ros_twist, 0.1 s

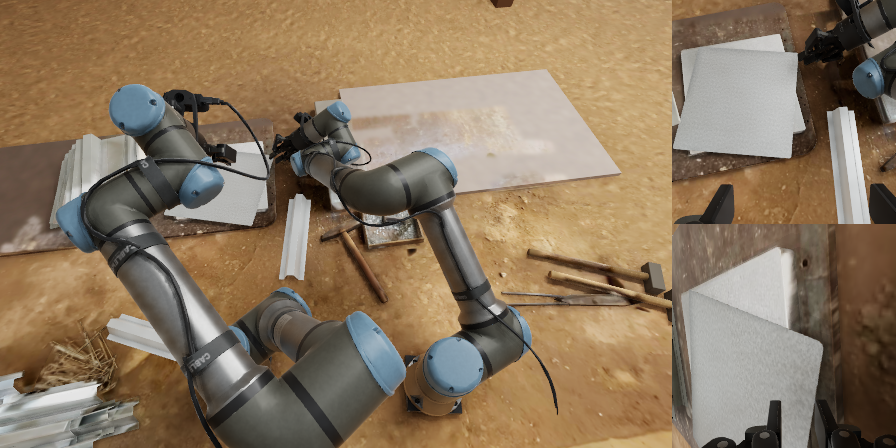R 728 258 63, -7 76 -65, 5 -64 -76, 25. L 377 308 430, 49 -1 -87, -1 -100 0, 88. Camera -198 -10 1074, 54 3 -84, 5 -100 0

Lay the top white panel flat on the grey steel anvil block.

right_twist: {linear: {x: -0.007, y: 0.009, z: -0.029}, angular: {x: 0.03, y: 0.03, z: 0.01}}
right_gripper: {position: 0.026}
left_twist: {linear: {x: 0.000, y: 0.000, z: 0.000}, angular: {x: 0.00, y: 0.00, z: 0.00}}
left_gripper: {position: 0.088}
